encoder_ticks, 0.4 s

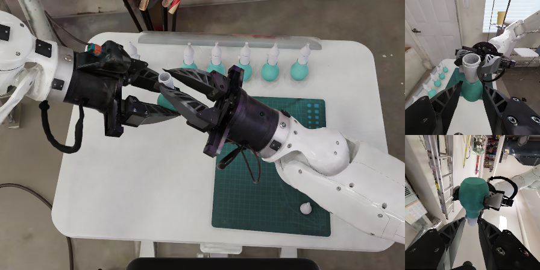R joints -52 -47 23 -98 -118 37 -29, 397 76 304, 21 85 49, -97 25 -2, 21. L joints 51 -33 -56 -107 -39 33 -63, 395 76 245, 9 -83 -54, -99 -10 -1, 38. Camera 0 0 855, 49 4 -87, 3 -100 -2
1454,1511,2313,934,704,2466,1721,21,2633,1676,1410,828,1601,2419,1334,38

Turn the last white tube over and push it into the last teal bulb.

1439,1486,2314,968,716,2508,1695,0,2633,1676,1410,828,1602,2419,1334,0
